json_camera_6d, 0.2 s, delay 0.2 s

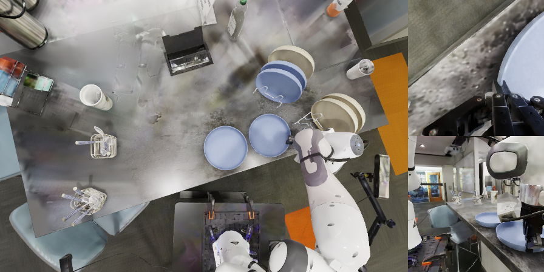R 418 32 988, -25 1 97, -90 -36 -22, 4. Camera 988, 6 -9 -99
{"arm": {"position": [0.418, 0.032, 0.988], "rotation": [-0.348, 0.932, -0.102, -0.905, -0.362, -0.225], "gripper": 0.004}}

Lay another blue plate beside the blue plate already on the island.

{"arm": {"position": [0.417, 0.032, 0.988], "rotation": [-0.348, 0.932, -0.104, -0.904, -0.363, -0.227], "gripper": 0.003}}
